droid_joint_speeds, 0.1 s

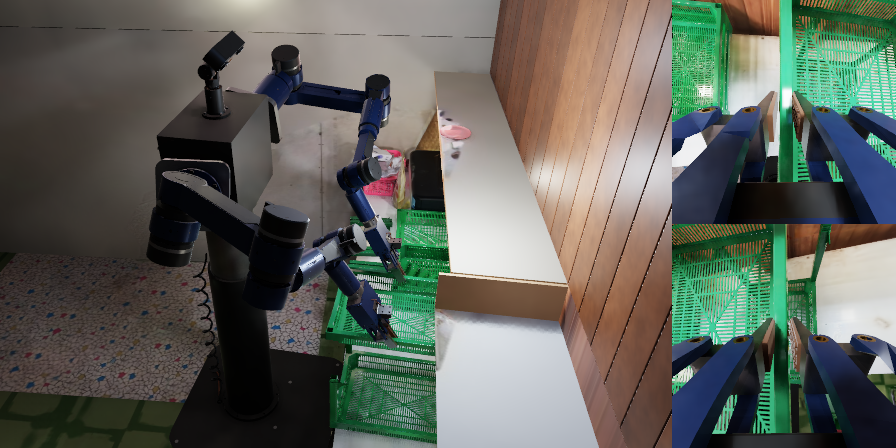R joints -12 42 -113 49 59 96, 445 -219 297, 49 12 -86, 2 -99 -13, 14. L joints 1 81 -84 123 -70 76, 441 33 300, 50 -9 -86, 3 -99 12, 14. Torso joints 203. Base. Camera 513 -1280 1366, -16 81 -56, 98 19 0

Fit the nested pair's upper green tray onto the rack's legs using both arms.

[0.00, 0.00, 0.00, 0.00, 0.00, 0.00, 1.00, 0.00, 0.00, 0.00, 0.00, 0.00, 0.00, 1.00, 0.000, 0.002, -0.050, -0.01]
